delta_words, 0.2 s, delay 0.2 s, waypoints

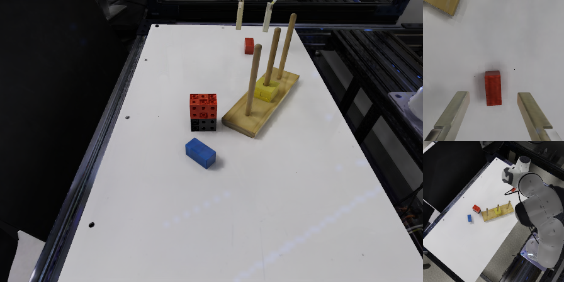R 131 318 782, -2 100 -3, -99 -1 11, 65. Camera 402, 2 73 68, 100 -2 0

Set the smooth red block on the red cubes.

R down 31 away 12 tipaway 1 ccw 3 tipright 1 open 1
